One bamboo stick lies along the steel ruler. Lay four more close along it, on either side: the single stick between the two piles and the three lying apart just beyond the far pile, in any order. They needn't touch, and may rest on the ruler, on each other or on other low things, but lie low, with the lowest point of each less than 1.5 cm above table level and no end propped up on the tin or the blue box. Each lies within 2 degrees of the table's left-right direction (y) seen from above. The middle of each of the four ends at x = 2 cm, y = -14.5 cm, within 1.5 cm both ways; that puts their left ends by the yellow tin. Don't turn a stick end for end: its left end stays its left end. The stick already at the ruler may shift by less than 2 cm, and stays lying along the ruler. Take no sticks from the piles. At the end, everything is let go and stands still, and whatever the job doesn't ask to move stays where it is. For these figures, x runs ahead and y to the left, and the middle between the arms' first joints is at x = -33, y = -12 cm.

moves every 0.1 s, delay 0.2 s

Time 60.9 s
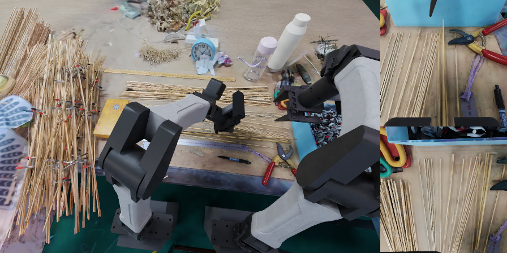C563 R574615329502598519493519402073 L540635316581558489490495401001

L497485498502497500500
L498485498503497500500
L498485498503498500500
L499486499503498499500
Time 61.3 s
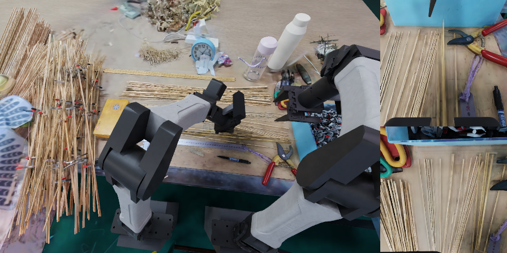C563 R574615329502598519493519402073 L539635316581558489491494401001

L499492500
L499499499
L499503499
L499502499
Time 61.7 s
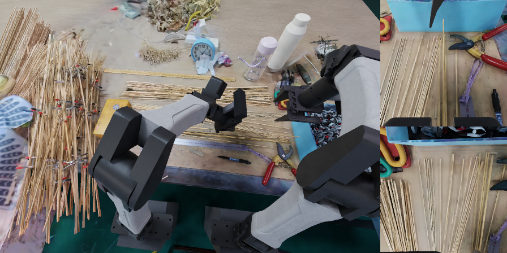C563 R574615329502598519493519402073 L539631316581558492492497400001

hold
hold
hold
hold
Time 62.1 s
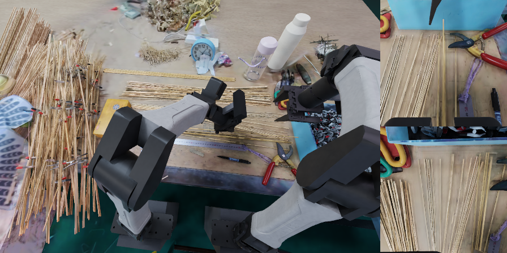C563 R574615329502598519493519402073 L539632316581558492493497400001

L502509498
L504517497
L502523495
L500525494497501502500
L498525496496500503500
L499525498496500503500
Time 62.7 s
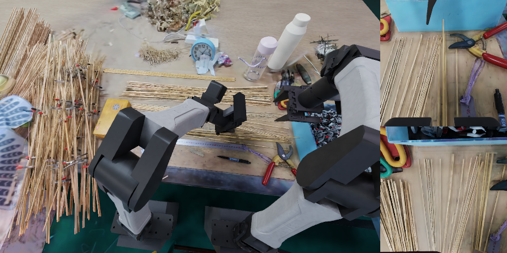C563 R574615329502598519493519402073 L540634315582556494492500400001

L498526498496500503500
L498527497496500503500
L498524496496500502500
L498521497496500503500
